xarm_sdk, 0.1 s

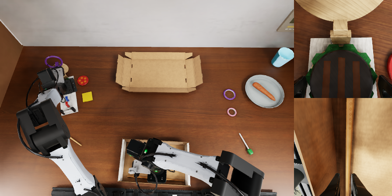R 79 21 45, -29 -8 -95, 96 -7 -28, 14. L 500 488 22, 61 17 -78, 28 -96 1, 79. Camera 42 55 868, 42 2 -91, 2 -100 -1
right.set_servo_cartesian([78.8, 21.4, 45.0, -163.4, 5.4, 87.5])
right.set_gripper_position(126)
left.set_servo_cartesian([500.5, 488.1, 22.3, 179.6, -39.0, 16.4])
left.set_gripper_position(704)

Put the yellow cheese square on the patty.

right.set_servo_cartesian([101.8, 35.2, 110.1, -165.2, 0.5, 87.5])
right.set_gripper_position(118)
left.set_servo_cartesian([486.0, 473.4, 60.2, 180.0, -40.2, 16.1])
left.set_gripper_position(715)
